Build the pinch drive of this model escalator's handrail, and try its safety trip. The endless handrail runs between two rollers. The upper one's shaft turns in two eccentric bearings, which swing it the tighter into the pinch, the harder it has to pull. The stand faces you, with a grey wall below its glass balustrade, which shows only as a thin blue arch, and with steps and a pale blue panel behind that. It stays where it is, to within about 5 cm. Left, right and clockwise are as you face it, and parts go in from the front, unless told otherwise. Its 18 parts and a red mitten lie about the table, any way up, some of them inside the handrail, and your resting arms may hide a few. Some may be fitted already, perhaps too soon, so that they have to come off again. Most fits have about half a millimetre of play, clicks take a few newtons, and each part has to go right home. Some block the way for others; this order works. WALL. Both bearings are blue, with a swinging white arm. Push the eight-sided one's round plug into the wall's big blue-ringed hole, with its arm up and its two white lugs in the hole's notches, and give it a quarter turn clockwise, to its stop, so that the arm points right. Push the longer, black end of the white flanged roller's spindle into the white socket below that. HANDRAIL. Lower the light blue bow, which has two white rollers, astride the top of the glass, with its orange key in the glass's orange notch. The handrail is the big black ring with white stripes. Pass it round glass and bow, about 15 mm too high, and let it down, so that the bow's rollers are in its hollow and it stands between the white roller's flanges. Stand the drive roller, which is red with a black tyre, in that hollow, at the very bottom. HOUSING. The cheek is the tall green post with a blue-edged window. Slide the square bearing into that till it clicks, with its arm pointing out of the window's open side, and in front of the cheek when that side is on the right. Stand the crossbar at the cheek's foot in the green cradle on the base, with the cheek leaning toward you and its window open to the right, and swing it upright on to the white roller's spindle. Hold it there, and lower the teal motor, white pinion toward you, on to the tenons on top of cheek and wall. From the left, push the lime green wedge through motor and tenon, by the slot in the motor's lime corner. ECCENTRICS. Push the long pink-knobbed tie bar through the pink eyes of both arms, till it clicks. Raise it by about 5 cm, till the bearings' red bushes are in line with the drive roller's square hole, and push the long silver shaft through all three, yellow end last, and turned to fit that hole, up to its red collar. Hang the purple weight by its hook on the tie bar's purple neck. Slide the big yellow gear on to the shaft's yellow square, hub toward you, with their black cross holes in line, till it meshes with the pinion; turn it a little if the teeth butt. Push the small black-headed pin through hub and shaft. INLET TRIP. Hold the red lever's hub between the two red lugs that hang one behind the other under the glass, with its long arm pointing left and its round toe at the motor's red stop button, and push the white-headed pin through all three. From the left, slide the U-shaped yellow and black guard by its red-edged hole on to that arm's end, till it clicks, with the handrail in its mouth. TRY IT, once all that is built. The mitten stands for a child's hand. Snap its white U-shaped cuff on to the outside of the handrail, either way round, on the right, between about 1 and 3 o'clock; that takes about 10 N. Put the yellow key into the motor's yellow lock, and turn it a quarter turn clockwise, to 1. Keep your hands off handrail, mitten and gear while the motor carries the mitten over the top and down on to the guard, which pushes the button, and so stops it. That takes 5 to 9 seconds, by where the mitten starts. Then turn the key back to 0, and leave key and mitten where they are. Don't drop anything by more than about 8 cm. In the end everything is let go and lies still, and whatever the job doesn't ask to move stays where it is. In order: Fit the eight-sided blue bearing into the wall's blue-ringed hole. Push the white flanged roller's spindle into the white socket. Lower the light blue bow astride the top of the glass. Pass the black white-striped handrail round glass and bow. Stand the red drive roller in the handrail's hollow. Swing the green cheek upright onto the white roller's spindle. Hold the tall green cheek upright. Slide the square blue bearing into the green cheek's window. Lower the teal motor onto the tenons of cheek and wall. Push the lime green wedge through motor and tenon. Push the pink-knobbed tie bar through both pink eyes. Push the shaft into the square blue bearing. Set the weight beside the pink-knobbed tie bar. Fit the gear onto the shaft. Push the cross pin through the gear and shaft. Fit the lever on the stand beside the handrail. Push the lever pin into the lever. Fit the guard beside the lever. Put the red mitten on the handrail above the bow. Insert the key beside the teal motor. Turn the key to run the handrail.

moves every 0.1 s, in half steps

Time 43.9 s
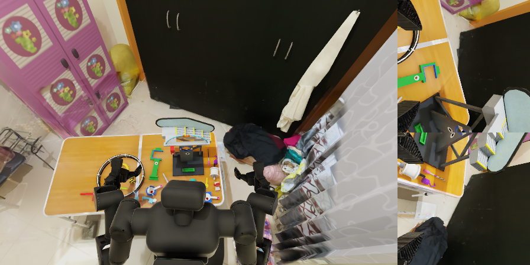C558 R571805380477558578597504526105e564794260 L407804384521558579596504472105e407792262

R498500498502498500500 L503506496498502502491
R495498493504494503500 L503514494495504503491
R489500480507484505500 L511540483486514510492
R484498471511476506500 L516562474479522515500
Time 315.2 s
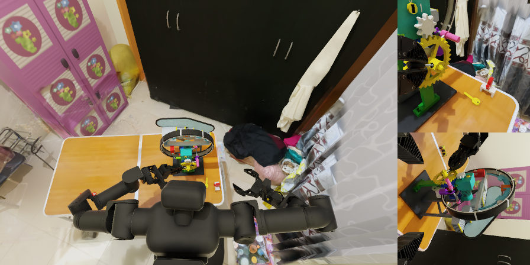C558 R557801362427526563565500576105e620717291 L479825383572557541458582461011e371768302

hold
hold
hold
L504502499
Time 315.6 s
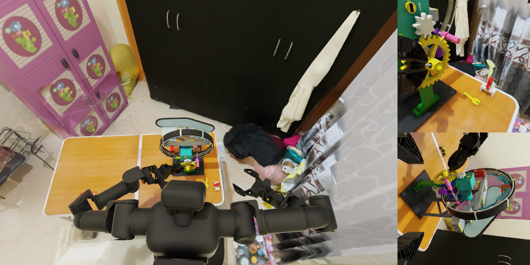C558 R557801362427526563565500576105e620717291 L479826383572557541458582461011e372768302

L510504498
L515506496
L513506496
L513504496
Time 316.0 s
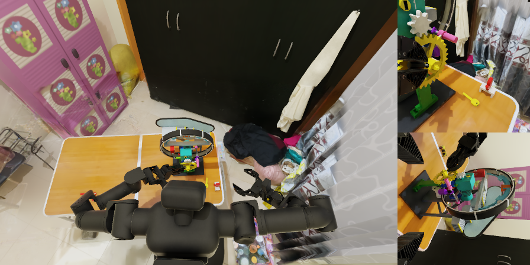C558 R557801362427526563565500576105e620717291 L481827383571557541458582461011e373770302

L511504496498502500490
L511504496
L511506494
L513508494
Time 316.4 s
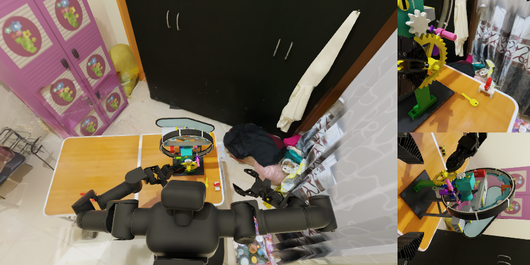C558 R557801362427526563565500576105e620717291 L483827383572557541457582461011e374771303

L511508494
L511506494
L511506494
L509506493
L509506493
L509506493
L509506493
L509506493
L509506493
L509506493
L509506493
L509506493
L509506493
L511508492
L514508490496500497490
L516508488
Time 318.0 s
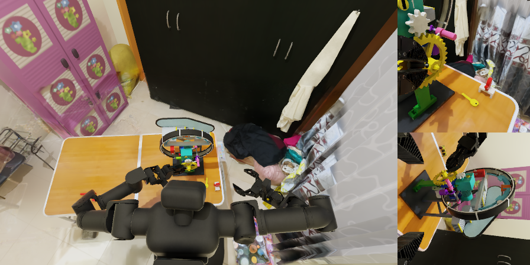C558 R557801362427526563565500576105e620717291 L483827383571557541458582461011e374771303

L518508487
L518508487
L518508489
L518508489
L518508487
L518508487
L516508488496504497490
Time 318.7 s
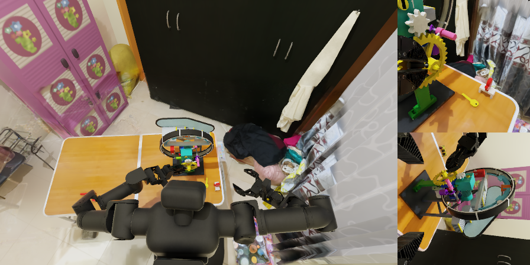C558 R557801362427526563565500576105e620717291 L483827383571557541458582461011e374771302

L516508488496504497490
L516508488
L516508488
L516508488
L516508488
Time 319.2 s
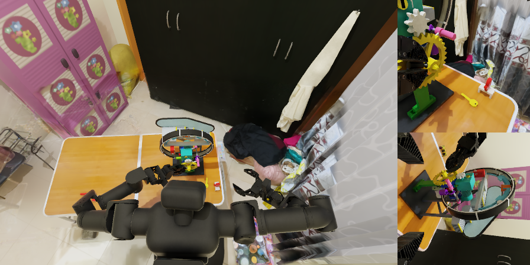C558 R557801362427526563565500576105e620717291 L484827383572557541458582461011e374771303

L514506488
L510504487
L508504487
L508504487
L508504487
L508502487
L508502487
L508504487
L508504487
L508504487
L508504487
L505502493498502498514
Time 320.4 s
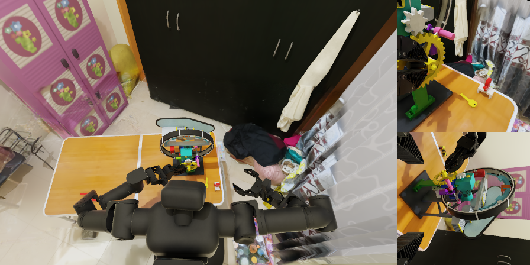C558 R557801362427526563565500576105e620717291 L484828382572556541458582460012e375772303

L503500496500500500508
L500500502500500500506
hold
hold
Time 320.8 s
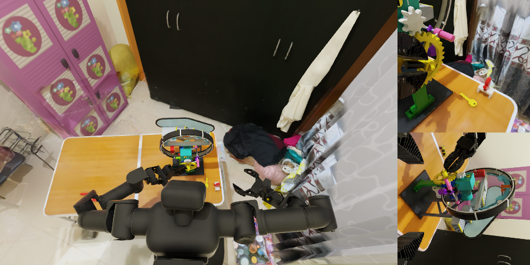C558 R557801362427526563565500576105e620717291 L484828382572557540458582460019e375772303

hold
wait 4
L489496504
L476494510
L465496517
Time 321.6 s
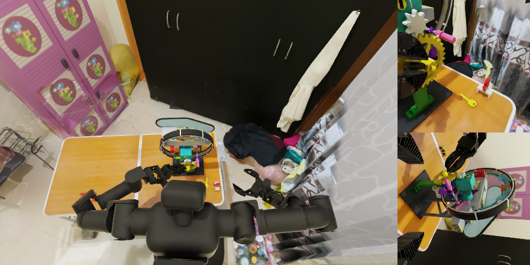C558 R557801362427526563565500576105e620717291 L482827382573556539458582460019e373771303

L464494521
L464494525
L465494527
L467494529504494503500
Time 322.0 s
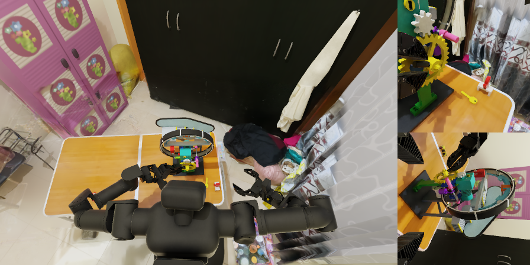C558 R557801362427526563565500576105e620717291 L479826383574556537458582460019e372768303

L473494528504494503500
L477496529504494503500
L479496529506494503481
L479496529506494503481
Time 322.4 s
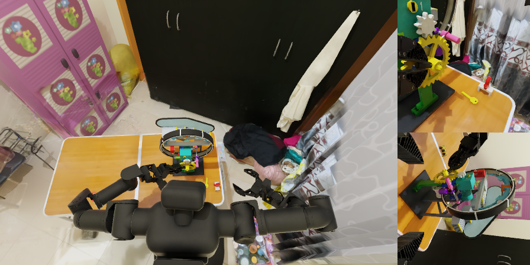C558 R557801362427526563565500576105e620717291 L478826383574556537458582460011e371767303

L480498525503494505489
L480498525503494505490
L480498525504494503490
L480498525504494503490
L486502524504494503490
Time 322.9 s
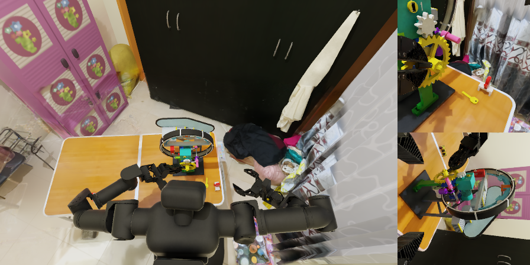C558 R557801362427526563565500576105e620717291 L478826383574556537458582461011e371767303

L490502523504492503490
L492504523504492503490
L495506521503494505490
L495506521503494505490
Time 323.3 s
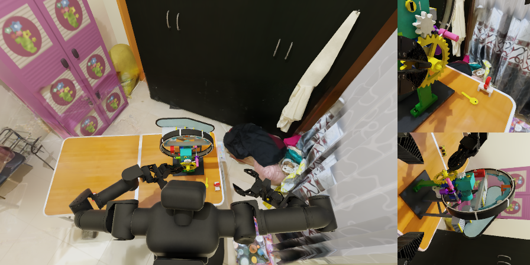C558 R557801362427526563565500576105e620717291 L479826383574556538458582461011e372768303

L495506519502494502490
L493506521502494502490
L491504521502494502490
L489504521502494502490
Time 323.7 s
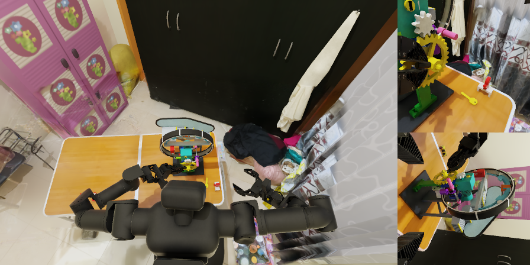C558 R557801362427526563565500576105e620717291 L480826383574556538458582461011e372769303

L489504521502494502490
L489504521502494502490
L488504523502494502490
L488504523502494502490
L489504521502494502490
L489504521504494503490
L489504521504494503490
L488504523502494502490
L488504523502492502490
L489504521502494502490
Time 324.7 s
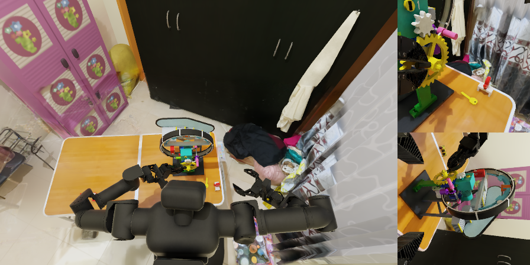C558 R557801362427526563565500576105e620717291 L480826383573556538457582461011e372769304

L489504521502494502490
L488504523502494502490
L491504517502494500514
L494502513502496500508
L497500510502498500505
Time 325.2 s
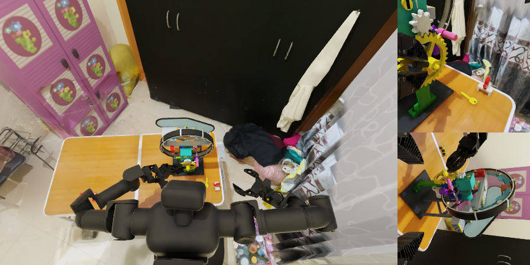C558 R557801362427526563565500576105e620717291 L481827383574556538458582460017e372769303

L497498506
L498496502500500500500
L498496502
L498498500
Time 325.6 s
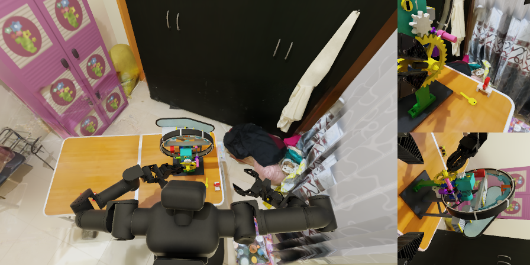C558 R557801362427526563565500576105e620717291 L481826383574556537458582460017e372769303

hold
hold
L496502501
L496502501
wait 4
L494496497
L489492494
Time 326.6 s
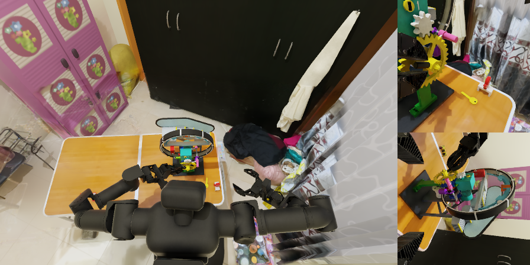C558 R557801362427526563565500576105e620717291 L479826383573556538458582461017e371767303

L476480484
L465470476
L456474473498500502529
L450482472495498503529
